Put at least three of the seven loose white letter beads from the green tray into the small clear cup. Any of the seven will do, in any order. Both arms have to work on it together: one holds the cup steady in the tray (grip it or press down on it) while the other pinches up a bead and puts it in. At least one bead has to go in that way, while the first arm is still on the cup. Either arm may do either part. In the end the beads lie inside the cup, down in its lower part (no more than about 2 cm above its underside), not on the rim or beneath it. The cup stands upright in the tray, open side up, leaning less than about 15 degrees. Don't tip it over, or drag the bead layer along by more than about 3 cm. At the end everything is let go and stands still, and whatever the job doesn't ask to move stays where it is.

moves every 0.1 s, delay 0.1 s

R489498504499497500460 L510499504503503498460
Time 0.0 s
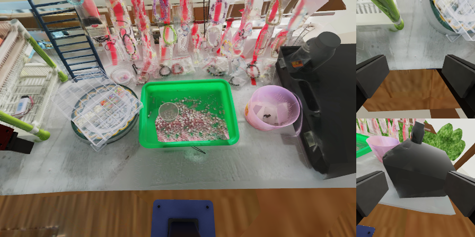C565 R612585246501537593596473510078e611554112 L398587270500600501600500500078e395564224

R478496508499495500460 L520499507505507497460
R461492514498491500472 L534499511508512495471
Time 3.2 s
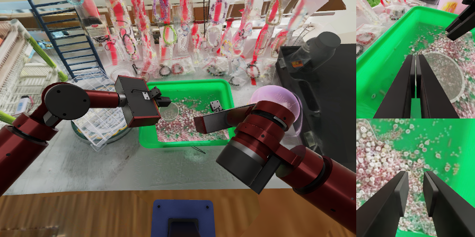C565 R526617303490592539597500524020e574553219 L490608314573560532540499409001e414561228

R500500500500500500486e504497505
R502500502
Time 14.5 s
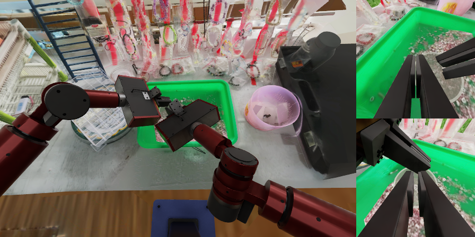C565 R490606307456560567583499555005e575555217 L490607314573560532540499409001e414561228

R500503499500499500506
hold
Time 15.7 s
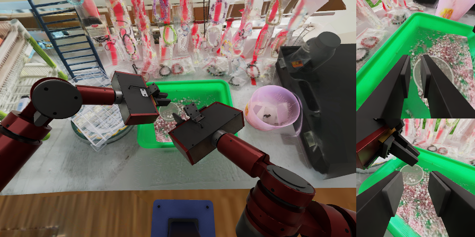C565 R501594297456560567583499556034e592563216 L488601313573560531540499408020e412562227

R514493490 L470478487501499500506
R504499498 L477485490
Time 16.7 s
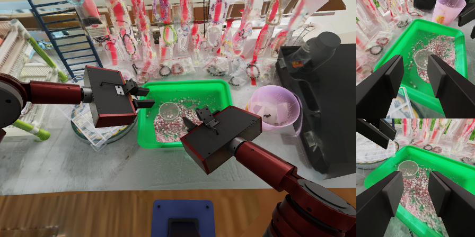C565 R506591294456560567583499555034e598565214 L477593308573560532541500409034e405566223

hold
hold
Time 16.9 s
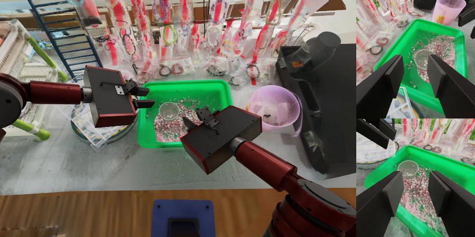C565 R506591294456560567583499555034e598565214 L477593309573560532541500409034e405566223

hold
hold
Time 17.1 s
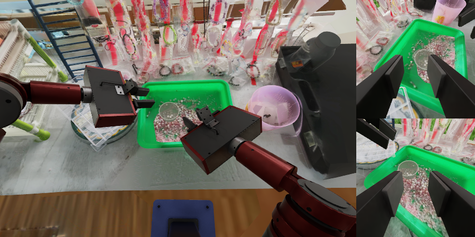C565 R506591294456560567583499555034e598565214 L477593309573560532541500409034e405566223

hold
hold
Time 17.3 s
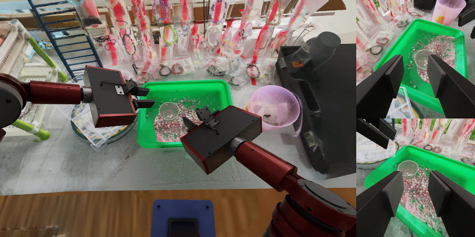C565 R506591294456560567583499555034e598565214 L477593309573560532541500409034e405566223

done
